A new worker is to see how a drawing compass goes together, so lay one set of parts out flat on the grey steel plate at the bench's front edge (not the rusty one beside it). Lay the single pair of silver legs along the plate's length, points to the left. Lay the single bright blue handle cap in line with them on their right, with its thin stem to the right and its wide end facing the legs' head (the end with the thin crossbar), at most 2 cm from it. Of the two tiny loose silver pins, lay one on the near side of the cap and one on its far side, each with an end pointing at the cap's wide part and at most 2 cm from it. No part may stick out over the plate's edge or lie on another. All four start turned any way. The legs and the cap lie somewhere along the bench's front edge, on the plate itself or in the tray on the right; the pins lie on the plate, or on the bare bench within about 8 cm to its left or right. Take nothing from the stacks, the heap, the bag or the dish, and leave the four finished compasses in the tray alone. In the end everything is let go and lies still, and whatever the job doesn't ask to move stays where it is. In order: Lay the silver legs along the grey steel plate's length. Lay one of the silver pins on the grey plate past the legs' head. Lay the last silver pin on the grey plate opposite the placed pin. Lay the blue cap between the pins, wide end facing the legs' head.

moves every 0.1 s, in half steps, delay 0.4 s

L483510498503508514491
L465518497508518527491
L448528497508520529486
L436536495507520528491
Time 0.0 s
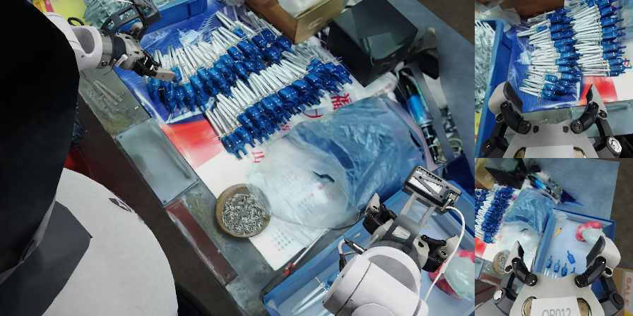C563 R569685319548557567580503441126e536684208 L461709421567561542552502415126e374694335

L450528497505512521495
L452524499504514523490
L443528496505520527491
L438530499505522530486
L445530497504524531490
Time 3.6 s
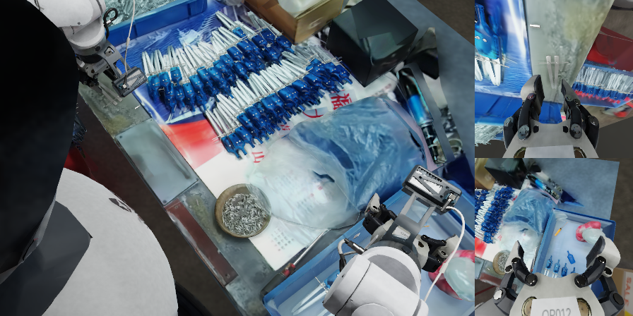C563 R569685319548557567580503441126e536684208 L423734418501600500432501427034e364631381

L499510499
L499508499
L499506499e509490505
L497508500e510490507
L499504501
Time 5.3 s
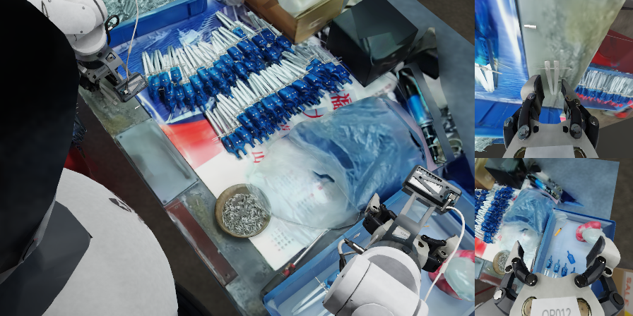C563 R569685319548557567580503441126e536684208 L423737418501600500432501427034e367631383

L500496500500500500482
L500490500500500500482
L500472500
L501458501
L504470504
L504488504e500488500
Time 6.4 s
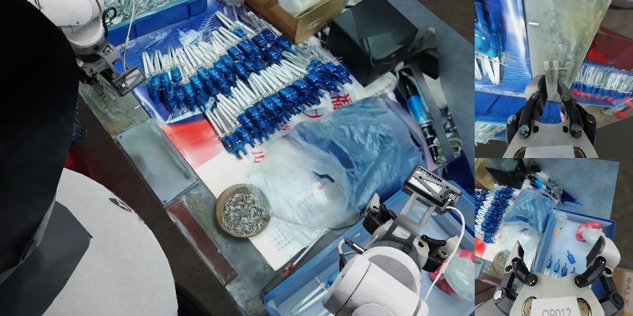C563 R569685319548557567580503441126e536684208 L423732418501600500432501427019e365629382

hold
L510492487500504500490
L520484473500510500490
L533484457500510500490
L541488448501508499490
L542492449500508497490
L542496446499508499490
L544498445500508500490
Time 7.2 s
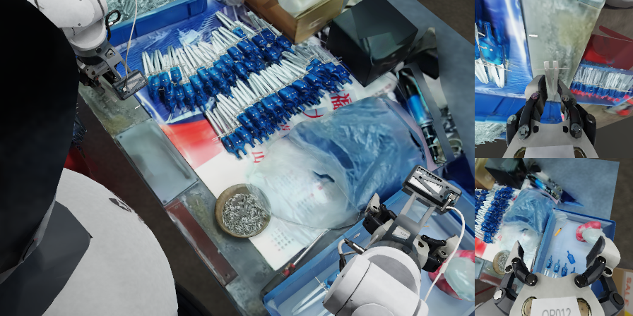C563 R569685319548557567580503441126e536684208 L426730413500600500429500430019e365628382

L546498439500510500490
L527498462500506500490
L527500462500506500490
L535502454500506500490
L543502439500510500490
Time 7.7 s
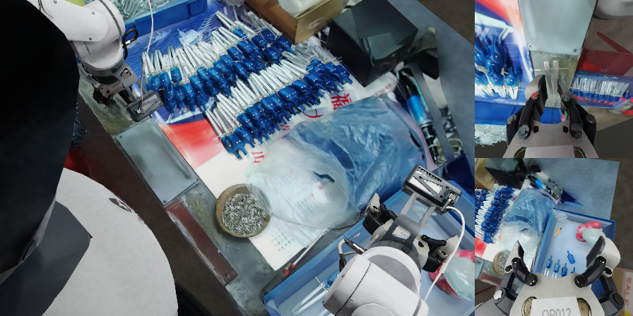C563 R569685319548557567580503441126e536684208 L438729398501600500424501435019e370628384

L527502462
L520508467499504501490
L520514470499504501490
L522516465
L516512471500504500490e529496508
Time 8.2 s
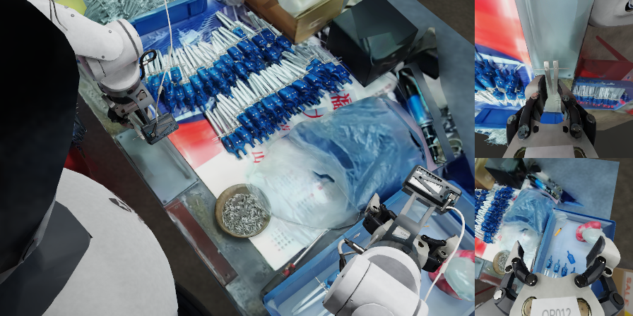C563 R569685319548557567580503441126e536684208 L446729388502600500421501439019e376628387

L511510477e524494506
L509506484
L508506488500502500490
L505504491
L501508496
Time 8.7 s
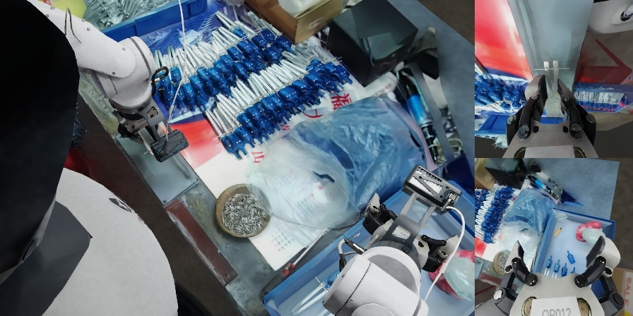C563 R569685319548557567580503441126e536684208 L451732381501600500419501441019e382629389

L499514499
L499516501
L497514500
L497508500499500501514
L497506500499500501513
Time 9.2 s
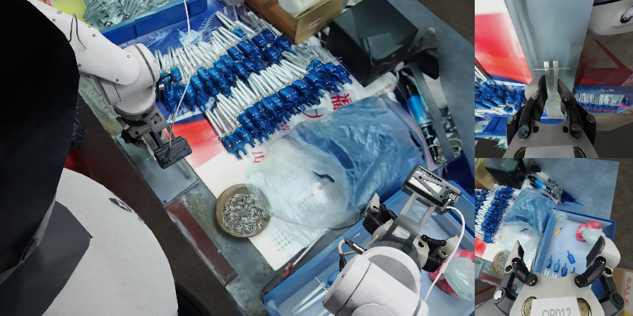C563 R569685319548557567580503441126e536684208 L452733379502600500418502442019e385629390

L500504500500500500511
hold
hold
hold
hold
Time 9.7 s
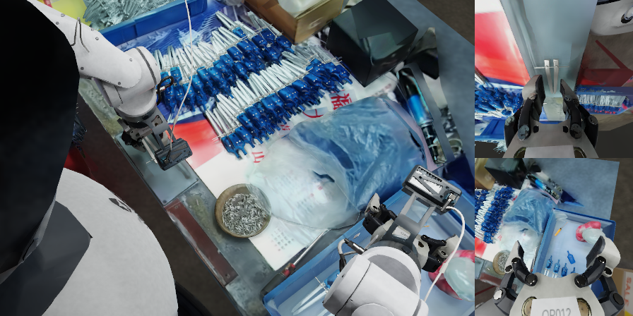C563 R569685319548557567580503441126e536684208 L452735379501600500419501442031e386629390

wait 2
L500486500
L500474500
L495468523500516500500
L489470544501532499500
L486480556503532497500
L486488553501532499500
L486492550500532500500
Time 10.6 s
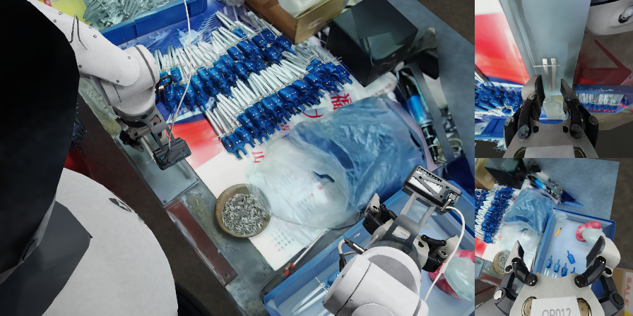C563 R569685319548557567580503441126e536684208 L451732379500600499415500447031e384628389

L487496546500532500500
L484498543501534501495
L484498540501534501495
L486498536501534501495
L490500531500534500500e518464501
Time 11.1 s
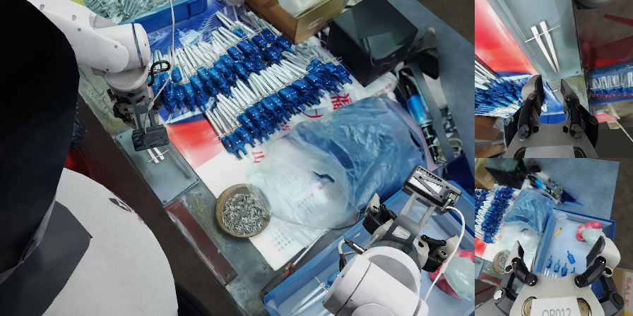C563 R569685319548557567580503441126e536684208 L448729391502600499402501478031e380625388

L492500529500534500500e527458501
L488500533503534503500
L488502527501534501500
L491504524503536500500
L494504521503534500495
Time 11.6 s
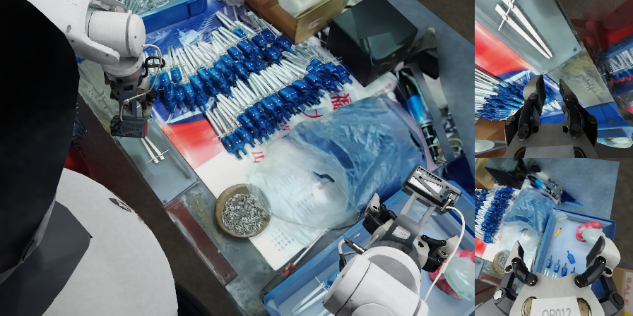C563 R569685319548557567580503441126e536684208 L445730400501600498401501515025e383618388

L493504519500534500495
L495506517500536500500
L495508514501534501500
L497504509501518501500
L499504507500520500500
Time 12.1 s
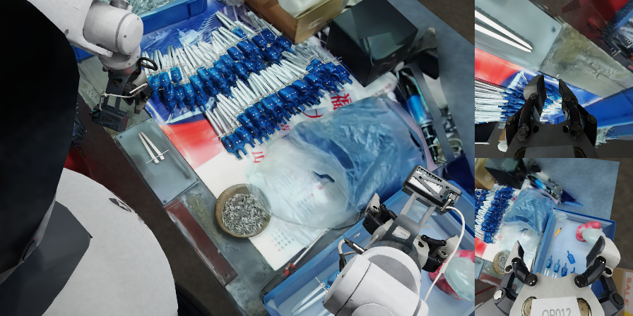C563 R569685319548557567580503441126e536684208 L443731404501600499410501544021e387614388

L500506508500532500500
L497506509501534501500
L500506506501534499500
L500504503501520499500
hold
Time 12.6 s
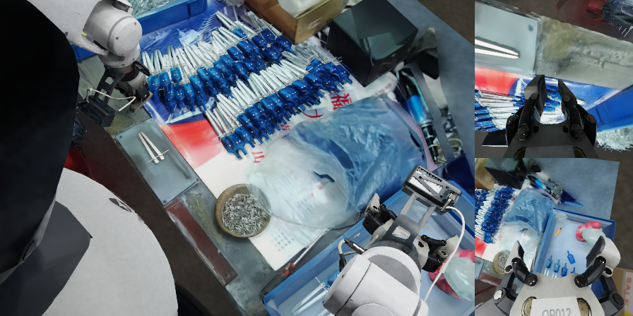C563 R569685319548557567580503441126e536684208 L443733406500600498426501567021e390612389

L502498504
L503498503
L503498503
L503498503
hold
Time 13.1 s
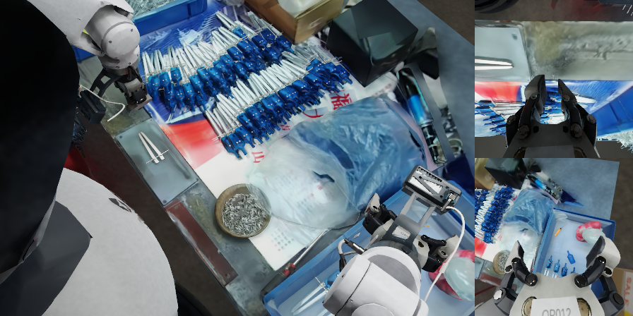C563 R569685319548557567580503441126e536684208 L442734406500600499437501577021e392612389

hold
L500504503500496500500
L502510504
L500514503499494501500
L500510500
L500510500
L501510499
L501510499
L501506499
L500506497
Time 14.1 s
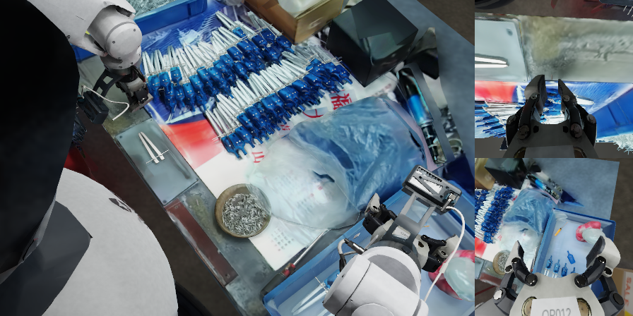C563 R569685319548557567580503441126e536684208 L442736407500600499434500575021e393613389

L501506496
L501506496
L500500500
L500500500
hold
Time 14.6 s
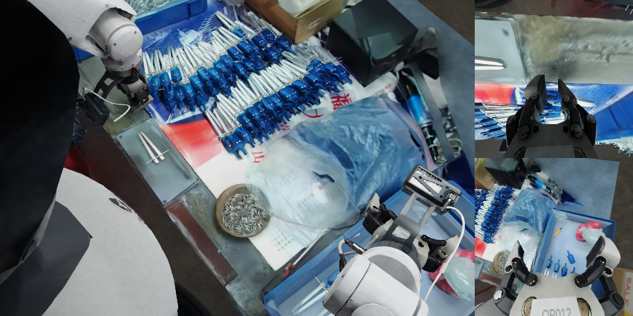C563 R569685319548557567580503441126e536684208 L443738407500600499434500575021e394614389

hold
hold
L500504497
L500504497500500500479
L500506497500500500479
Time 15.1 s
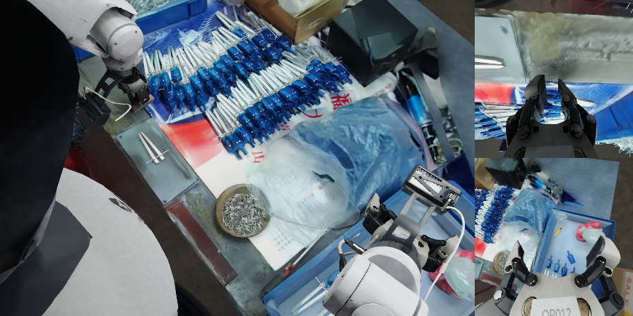C563 R569685319548557567580503441126e536684208 L443737408500600499434500575021e394614389

L500504497500500500491
L499504499
L499498499
L499490499
L500474500
L500460503
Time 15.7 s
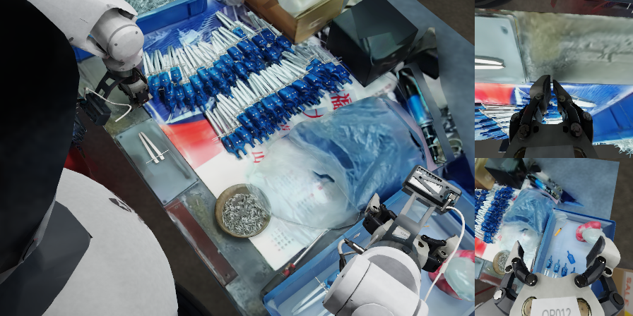C563 R569685319548557567580503441126e536684208 L443738408500600499434500575002e394613389

L500472503
L500490503
L497500503
hold
hold
hold
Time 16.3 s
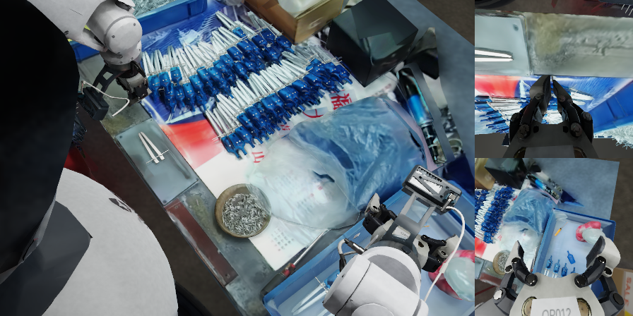C563 R569685319548557567580503441126e536684208 L443732407500600499434501575002e392611388

hold
L507490487
L516482474500502500499
L531484452
L544488442
L542492441499504499499
L539496441
L541498437500504500499
L545498432
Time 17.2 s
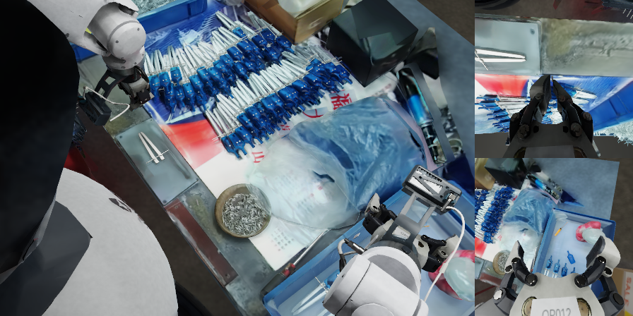C563 R569685319548557567580503441126e536684208 L448729398500600500434500575002e394609388

L530500457
L527502457
L535502445500502500499
L542502432499506499499
L528502455
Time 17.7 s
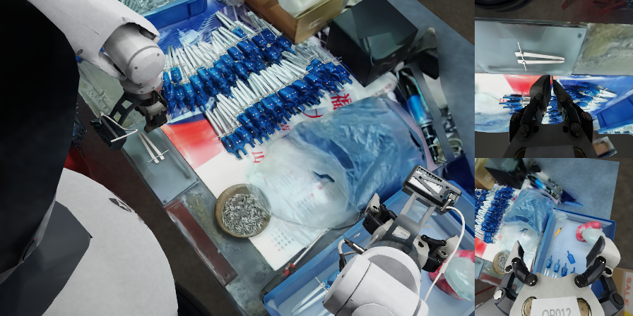C563 R569685319548557567580503441126e536684208 L456729386499600500435500576002e401609389

L523508464
L524512462
L524512462
L519510468
L516508474
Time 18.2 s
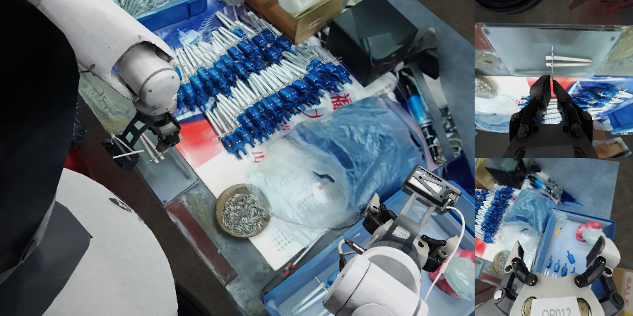C563 R569685319548557567580503441126e536684208 L463730376500600500436500577002e408611389

L514506480
L512504484
L508504488
L505508494e520494494
L504512496e521492495
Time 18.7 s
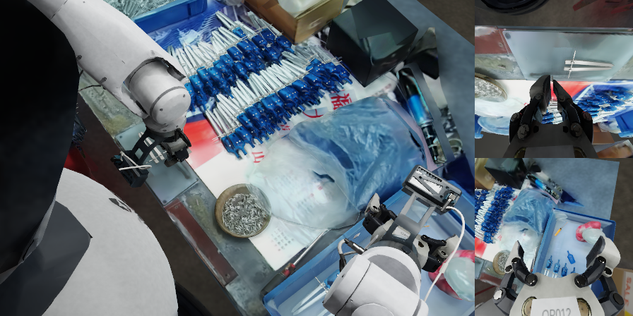C563 R569685319548557567580503441126e536684208 L468732368500600500436500577002e414614389

L500512503
L500510500
L499508499500502500514
L500504497500502500514
L500502497500502500510
